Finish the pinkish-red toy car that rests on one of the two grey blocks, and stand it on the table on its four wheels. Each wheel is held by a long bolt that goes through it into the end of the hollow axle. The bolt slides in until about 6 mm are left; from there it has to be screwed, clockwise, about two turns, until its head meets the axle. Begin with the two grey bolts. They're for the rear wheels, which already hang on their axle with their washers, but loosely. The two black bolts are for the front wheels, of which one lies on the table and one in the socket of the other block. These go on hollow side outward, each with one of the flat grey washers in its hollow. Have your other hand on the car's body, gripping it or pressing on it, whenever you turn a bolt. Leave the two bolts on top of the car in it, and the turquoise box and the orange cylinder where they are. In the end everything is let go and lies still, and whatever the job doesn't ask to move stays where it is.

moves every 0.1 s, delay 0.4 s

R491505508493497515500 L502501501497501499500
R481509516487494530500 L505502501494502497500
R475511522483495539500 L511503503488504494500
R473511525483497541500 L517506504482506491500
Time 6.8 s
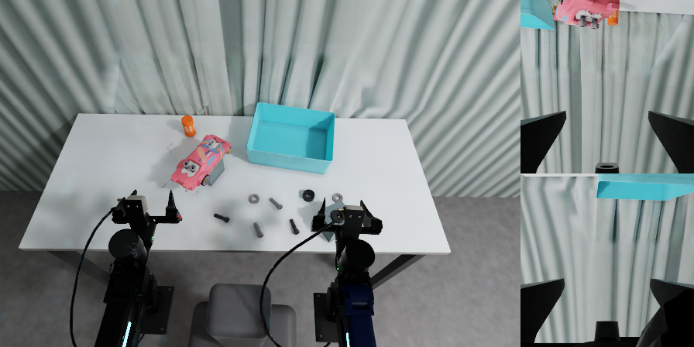C557 R555683345507506600400501507097 L426684350502505600400506502096

R472517526481500541500 L522510506475506489500
R472520527479502541500 L525512506471506488500
R471526528478505540500 L527515507469505489500
R470530528477507538500 L528517506469504489500
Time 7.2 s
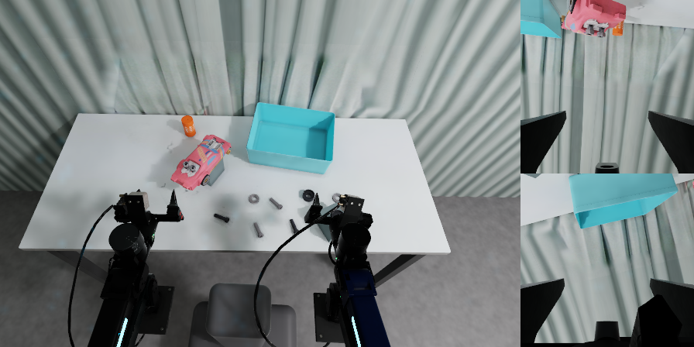C557 R548688351496526596405469504097 L429685351506516599401511504096

R470536526476509536500 L529519505468502490500
R471538525475510534500 L529520505468501491500
R482524515485507522500 L530523504467500494500
R493507506494504510500 L530525503467499495500
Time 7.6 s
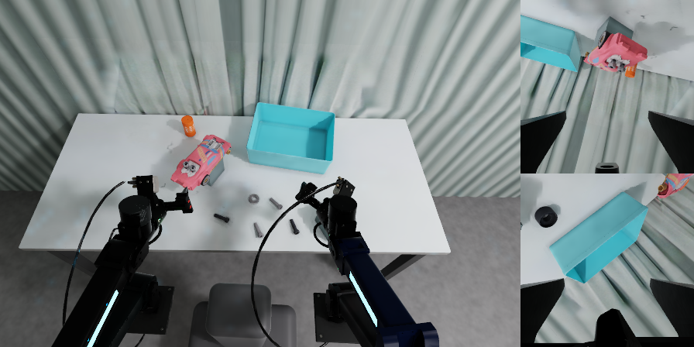C557 R537699360480549585430432523097 L438689354517549586404527504096

R498498503500501503500 L531528500467497498500
L531530499467496499500
L530533496467494502500
L529535494467494504500
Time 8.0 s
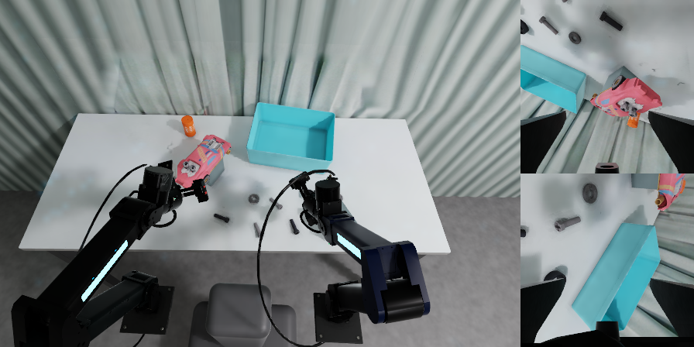C557 R528711366469562572458423548097 L449697357525577559407536492096

L526534491470494505500
L522532490473494506500
L514523491480495506500
L509516492487497505500
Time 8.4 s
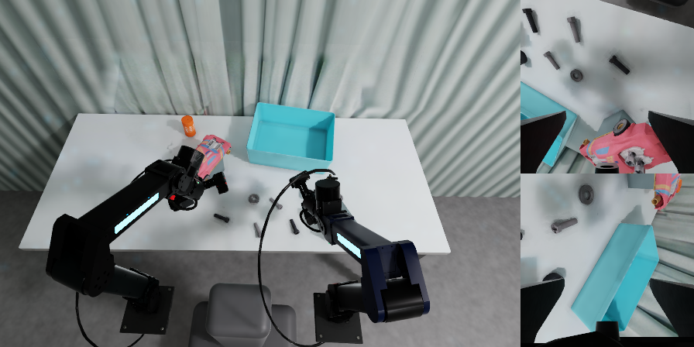C557 R528711367468561572459422548097 L461707358524594524408530473096

L502508494493498503500
L500504496496500502500
L498502497
L498502497
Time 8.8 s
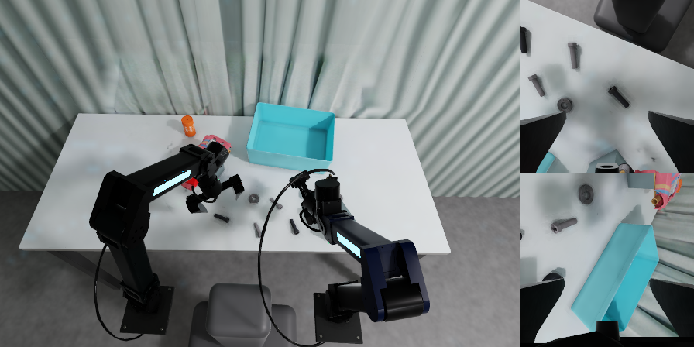C557 R528711367468561572459422548097 L470717356518598497409515461096

L498503497
L498502497
L499502498
hold
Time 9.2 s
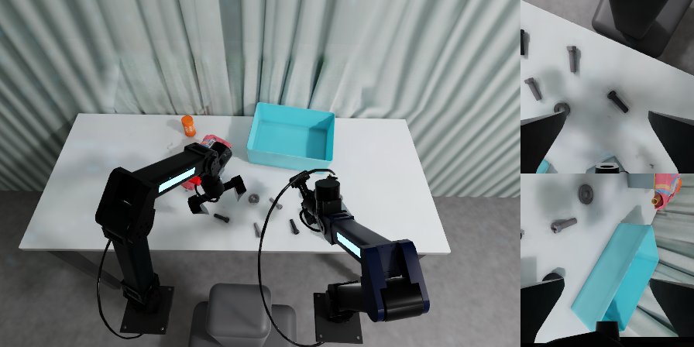C557 R528711367468561572459422548097 L470718356517598493409513460096

hold
hold
hold
L499501507505522500460
